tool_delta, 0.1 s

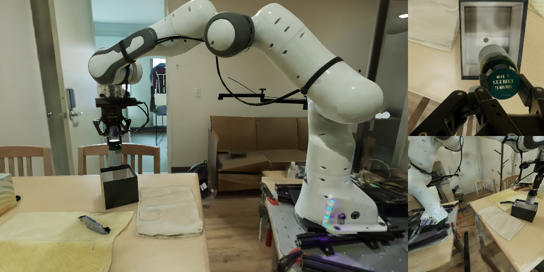R -353 216 831, 1 100 -1, -86 0 -50, 40. Camera 443, 0 22 98, 100 -1 0

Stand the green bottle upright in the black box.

R500500541500499500461
